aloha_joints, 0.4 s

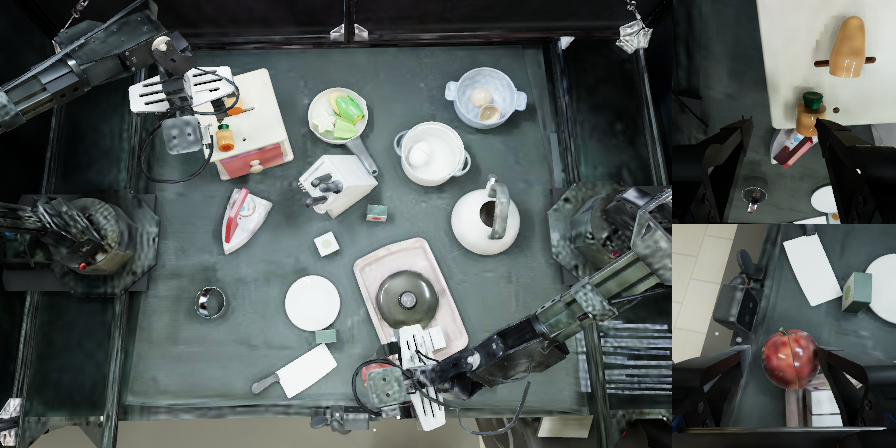R joints 36 15 21 -39 24 58, -252 -42 63, -12 58 -81, 98 19 -1, 61. L joints 40 -13 25 -4 81 117, 169 253 173, -9 0 -100, 21 -98 -2, 49. Camera -196 25 925, 24 1 -97, -1 -100 -1
[0.695, -0.234, 0.429, -0.063, 1.418, 2.048, 0.80, 0.636, 0.261, 0.369, -0.675, 0.422, 1.008, 0.99]

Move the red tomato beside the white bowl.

[0.695, -0.234, 0.429, -0.063, 1.418, 2.048, 0.78, 0.628, 0.274, 0.390, -0.694, 0.417, 1.042, 1.00]
